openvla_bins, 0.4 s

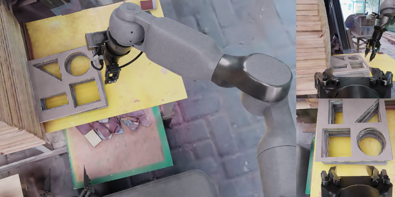R -141 -80 1188, -31 35 88, -28 -92 27, 70. L -214 187 1001, -11 -86 49, 99 -12 2, 88. Camera 1204, 0 -25 -97

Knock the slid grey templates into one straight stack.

107 163 110 126 126 129 200 128 128 128 128 128 128 255
